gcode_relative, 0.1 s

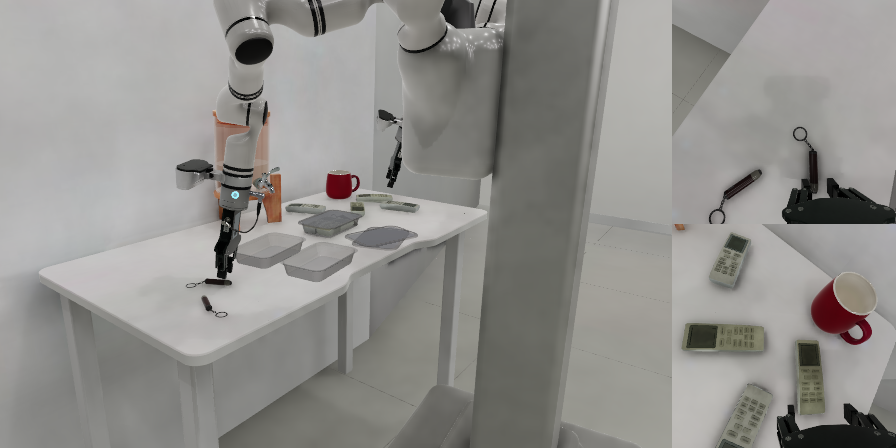R 394 -487 81, 33 -4 -94, 52 -83 22, 62. L 344 317 36, 16 7 -98, 41 -91 0, 26. Camera -394 1014 425, 53 -80 -28, -83 -56 0

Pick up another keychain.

T2 G91 G1 X1.5 Y0.2 Z-2.2 A0.1 B-0.3 C-0.5 S25.1
